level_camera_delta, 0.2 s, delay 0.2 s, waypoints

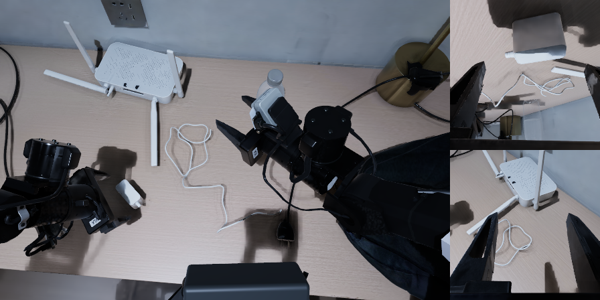R 17 476 257, -70 26 67, 69 -1 72, 60. L -216 609 142, 31 91 29, -52 -9 85, 88. Camera 687, 0 93 37, 100 0 0

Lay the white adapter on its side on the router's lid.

R500500500500500500501 L488514492494473491500
